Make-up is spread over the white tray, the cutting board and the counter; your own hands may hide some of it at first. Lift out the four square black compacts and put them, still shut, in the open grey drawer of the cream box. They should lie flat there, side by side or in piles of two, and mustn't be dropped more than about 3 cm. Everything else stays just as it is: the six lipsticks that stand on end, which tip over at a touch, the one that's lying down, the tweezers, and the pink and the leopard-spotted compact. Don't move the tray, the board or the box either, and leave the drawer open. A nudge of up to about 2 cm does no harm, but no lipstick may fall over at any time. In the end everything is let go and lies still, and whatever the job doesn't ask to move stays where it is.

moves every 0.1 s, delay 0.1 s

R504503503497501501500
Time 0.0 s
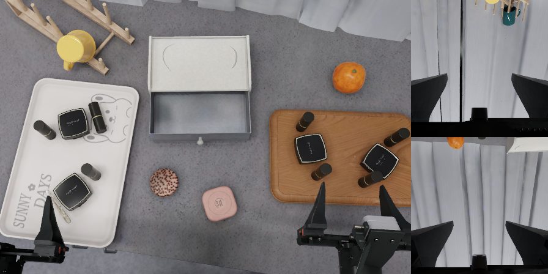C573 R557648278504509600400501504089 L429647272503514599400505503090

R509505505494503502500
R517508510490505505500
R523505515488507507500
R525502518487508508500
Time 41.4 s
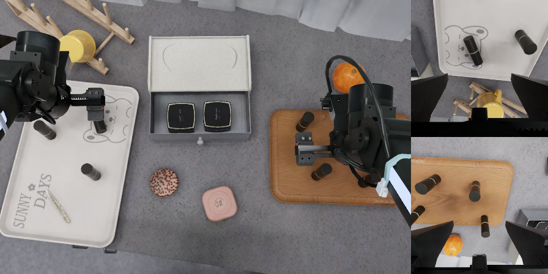C573 R561686300499598521400499497089 L432683321497598519400498497088

hold
hold
hold
hold
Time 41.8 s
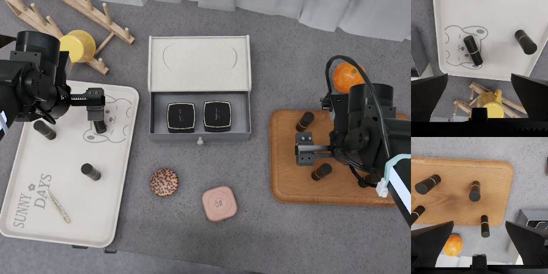C573 R561686300499598521400499497089 L432683321497598519400498497088

done
